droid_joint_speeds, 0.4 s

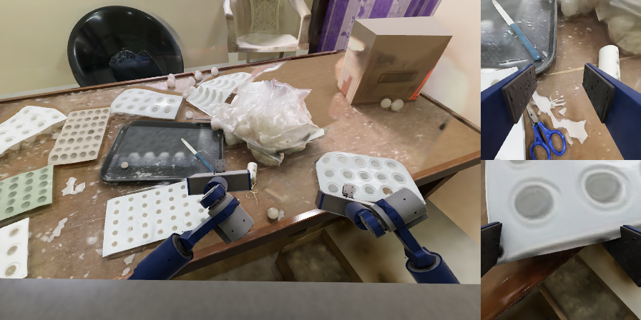R joints -85 70 61 -125 -12 93 48, 499 -306 24, 63 -20 -75, -30 -95 0, 86. L joints -93 -118 149 -90 49 89 -54, 547 56 77, 69 1 -72, 7 -100 6, 50. Torso joints 205. Base. Camera 116 0 657, 65 1 -76, 1 -100 0

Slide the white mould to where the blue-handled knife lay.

[-0.12, -0.78, 0.47, -0.07, 0.99, -0.55, -0.26, 0.00, -0.07, -0.11, 0.15, 0.58, 0.07, -0.50, -0.04, 0.36, 0.000, 0.000, 0.000, 0.000]
